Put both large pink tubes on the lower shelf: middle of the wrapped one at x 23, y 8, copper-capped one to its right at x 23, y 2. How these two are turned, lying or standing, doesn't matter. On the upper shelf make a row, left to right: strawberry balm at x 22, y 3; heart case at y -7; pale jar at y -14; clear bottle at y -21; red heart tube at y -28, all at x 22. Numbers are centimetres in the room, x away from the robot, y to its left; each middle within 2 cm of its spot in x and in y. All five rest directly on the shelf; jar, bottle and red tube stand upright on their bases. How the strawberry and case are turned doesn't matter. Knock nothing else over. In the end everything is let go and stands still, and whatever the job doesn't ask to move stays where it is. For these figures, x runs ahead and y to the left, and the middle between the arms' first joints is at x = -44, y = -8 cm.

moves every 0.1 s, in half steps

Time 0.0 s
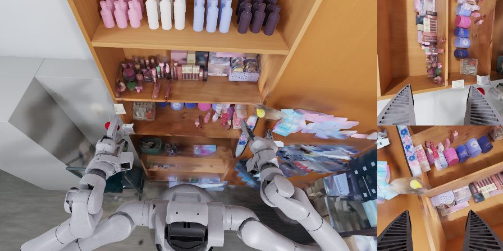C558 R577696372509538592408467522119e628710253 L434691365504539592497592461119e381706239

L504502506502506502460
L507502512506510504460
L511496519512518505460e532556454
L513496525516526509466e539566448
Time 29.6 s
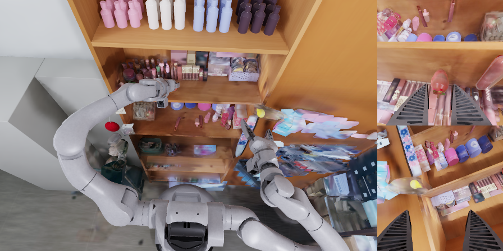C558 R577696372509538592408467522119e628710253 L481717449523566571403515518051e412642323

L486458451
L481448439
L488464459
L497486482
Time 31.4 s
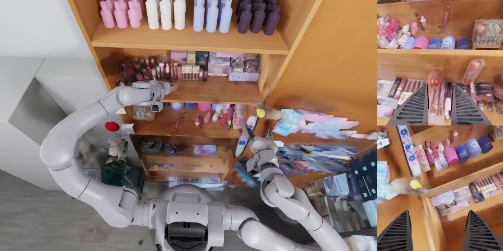C558 R577696372509538592408467522119e628710253 L470713439517568572401509514051e406641314

L354532465505486530500e445520451
L429508479505494514500e468512470
L486496495
hold
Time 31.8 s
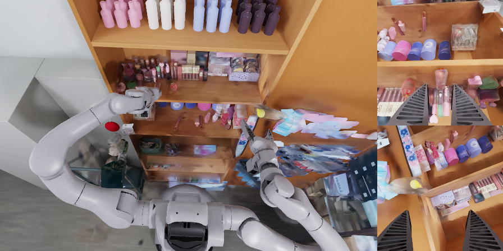C558 R577696372509538592408467522119e628710253 L457716435507568573400500510051e400643308

hold
L496498502
L496498502
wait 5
L500508508500500500495
L503516514500500500495
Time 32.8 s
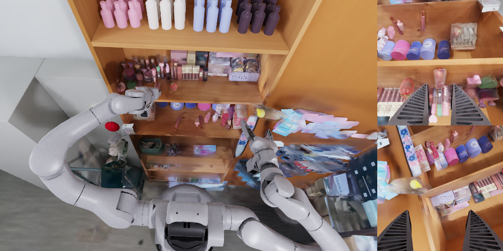C558 R577696372509538592408467522119e628710253 L456716436507567574401499510048e400643309

L503526524
L504530532
L504528534
L504526534
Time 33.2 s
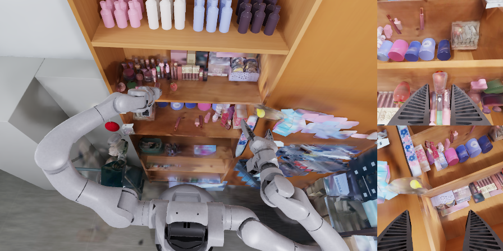C558 R577696372509538592408467522119e628710253 L457721442507567574400499510047e402644314

L503516528
L503506520
L505504514
L504506510
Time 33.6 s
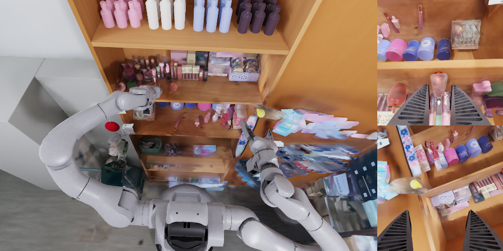C558 R577696372509538592408467522119e628710253 L457724445506568573400499510047e403644317

L504504506500500498495
L504500504500500498495
L502498504502500500491
L504498502502500500491
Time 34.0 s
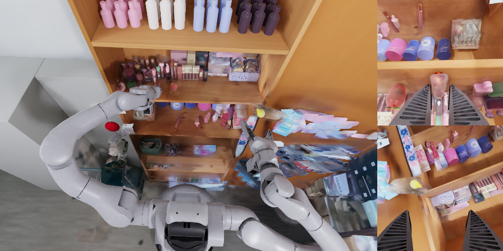C558 R577696372509538592408467522119e628710253 L457724446507567574400499510036e404644317

L504498500500500500491
L502498500500500500491
L500498500500500498491
L502500500500500498491
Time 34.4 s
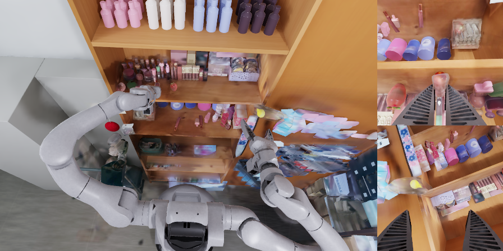C558 R577696372509538592408467522119e628710253 L457724446507567574400499510021e403644317

L502500500500500500491
L502500500500500500491
L502500500500500500491
L502500500500500500492
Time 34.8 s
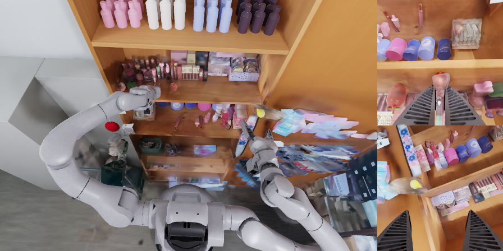C558 R577696372509538592408467522119e628710253 L457724446507567574400499510018e403644317

L502500500500500500495
L502500500500500500495
L502490498500500500506
L502482496
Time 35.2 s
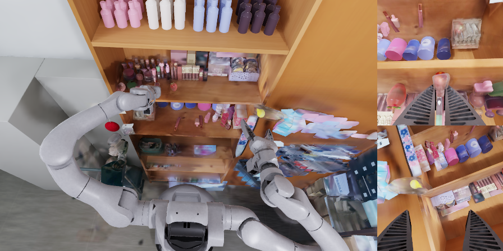C558 R577696372509538592408467522119e628710253 L457723446506567574400499510018e404644317

L502468494
L500458492
L500470496
L500488498
